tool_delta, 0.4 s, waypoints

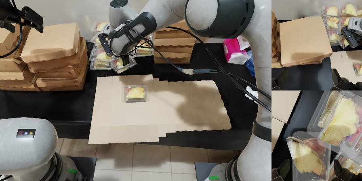R -100 661 702, -8 98 17, -43 -19 88, 89. L -349 312 472, 1 87 50, 100 1 -5, 89. Camera 724, -2 81 59, 100 3 0

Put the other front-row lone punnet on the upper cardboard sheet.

R500496546500500500499
